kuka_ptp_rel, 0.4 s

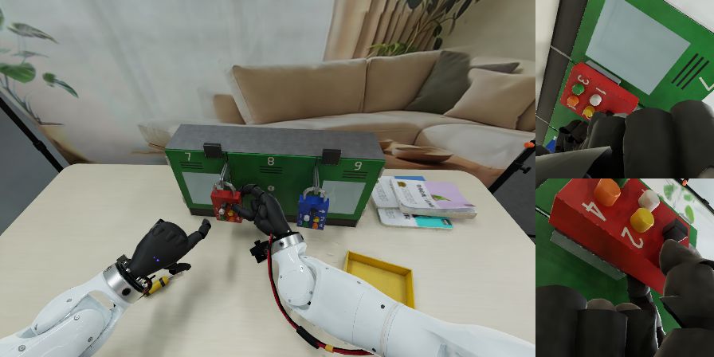R joints -53 -77 12 -53 7 -26 -50, 541 74 162, 19 94 27, -98 19 3, 22, tips -5 -137 190, -3 -166 188, -20 -127 109, -5 -129 101, 11 -124 92. L joints 91 -41 -57 -95 104 15 27, 468 193 127, 68 -20 -71, 60 -42 68, 95, tips -65 75 187, -56 184 194, -34 122 110, -15 126 104, -3 128 97. Camera 161 -12 613, 71 1 -70, 0 -100 -1

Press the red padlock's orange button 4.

R: GRIP(0.0)
L: PTP_REL {A1 -6.89, A2 -9.13, A3 4.77, A4 10.70, A5 4.35, A6 -0.63, A7 2.98}
